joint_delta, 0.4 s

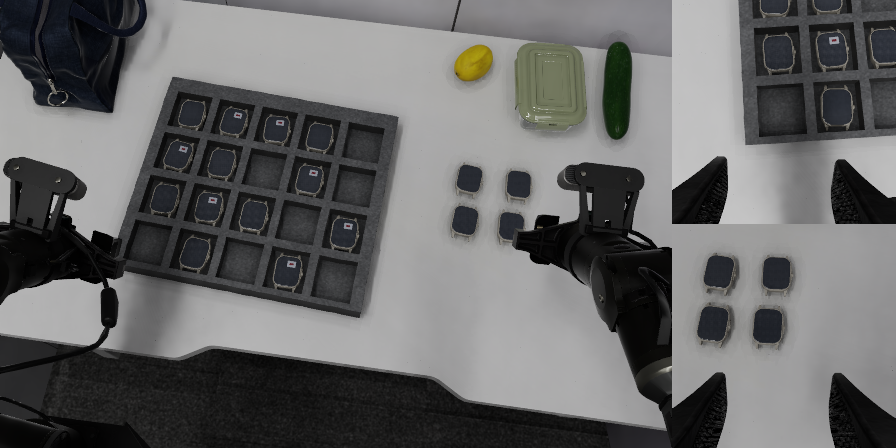R joints 3 75 -50 -6 38 12, 321 -272 196, 52 2 -85, 2 -100 -1, 47. L joints -7 56 -42 -2 51 4, 233 276 207, 45 -7 -89, -17 -99 0, 49. Camera 16 -40 936, 35 5 -93, 13 -99 0

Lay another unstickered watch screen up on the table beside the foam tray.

R448105627579632334501 L340801427585403243499
